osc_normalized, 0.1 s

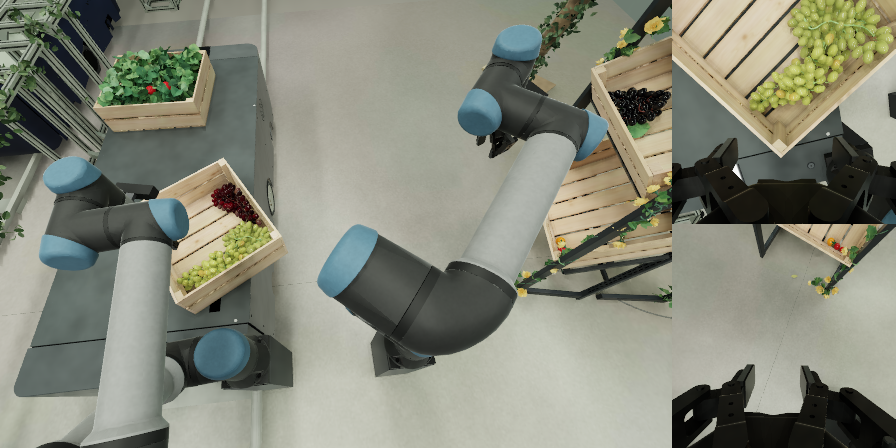R 406 -474 419, 4 -23 -97, -95 -32 3, 42. L 268 401 321, 0 -2 -100, -23 -97 2, 85. Camera -117 -38 1027, 48 -3 -87, -10 -99 -2

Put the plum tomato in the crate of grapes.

[0.033, -0.165, 0.060, -0.040, -0.009, -0.094, 0.01, -0.034, 0.087, 0.000, 0.000, -0.003, 0.071, -1.00]
